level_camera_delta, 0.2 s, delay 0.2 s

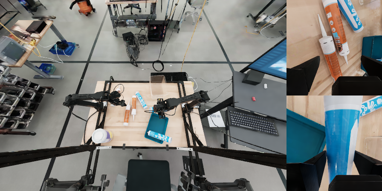R 137 888 265, -27 95 17, -8 -19 98, 47. L -208 897 313, 57 82 -5, 78 -56 -29, 79. Camera 1031, -1 91 42, 100 1 0

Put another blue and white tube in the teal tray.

R451464436481544526455 L500500500500500500501
